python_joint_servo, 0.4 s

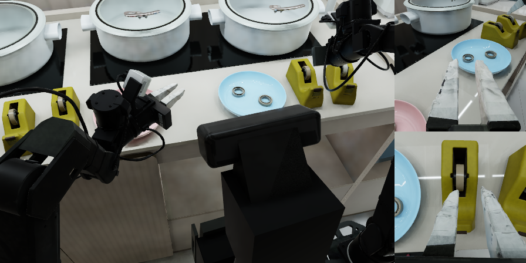R joints -12 108 -79 16 2 -2, 449 -414 126, 67 -9 -74, -14 -99 0, 26. L joints -33 119 -49 -71 -25 -1, 397 -3 172, 55 -84 -1, -84 -55 0, 17. Camera -124 101 658, 61 -18 -77, -28 -96 0
right.servo_j([-0.211, 1.890, -1.373, 0.287, 0.041, -0.032])
right.gripper.move(0.026)
left.servo_j([-0.581, 2.070, -0.847, -1.244, -0.432, -0.011])
left.gripper.move(0.017)

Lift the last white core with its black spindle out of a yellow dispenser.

right.servo_j([-0.349, 1.886, -1.425, 0.343, 0.054, -0.039])
right.gripper.move(0.027)
